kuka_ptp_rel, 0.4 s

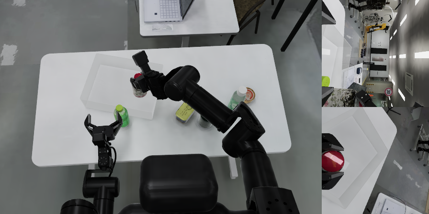R joints -61 -7 59 -68 -71 51 -26, 616 95 213, 60 40 -69, 54 -84 -1, 43. L joints 18 1 0 -100 2 -13 5, 487 240 178, 100 5 7, 5 -100 1, 107. Camera -20 37 1243, 43 -3 -90, -4 -100 1

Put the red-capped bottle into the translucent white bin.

R: PTP_REL {A1 1.99, A2 0.92, A3 6.52, A4 5.06, A5 4.85, A6 -7.42, A7 8.31}
R: GRIP(24.6)
